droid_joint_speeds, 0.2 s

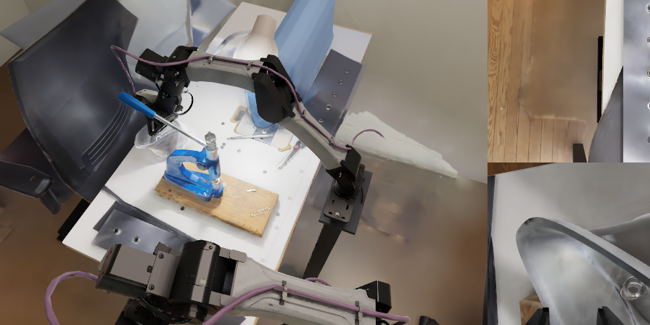R joints 1 141 133 -62 -24 13, 551 -152 129, 30 41 -86, -6 -89 -45, 22. L joints 13 73 91 -79 5 10, 270 278 323, 49 2 -87, 3 -100 0, 90. Camera 53 369 977, 22 -51 -83, -92 -39 0

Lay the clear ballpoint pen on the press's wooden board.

[-0.18, -0.28, -0.22, 0.29, -0.10, -0.03, 0.76, 0.00, 0.00, 0.00, 0.00, 0.00, 0.00, 0.00]
